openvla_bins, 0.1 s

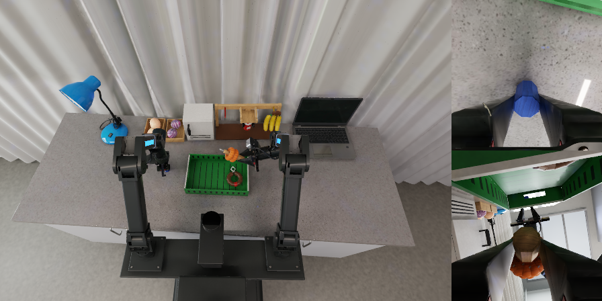R 67 36 1103, -93 21 31, -4 77 -64, 28. L -296 81 1183, 0 50 86, 17 85 -50, 28. Camera 1094, 0 -50 -86

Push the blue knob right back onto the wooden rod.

128 128 128 128 128 128 0 128 126 125 128 128 128 0
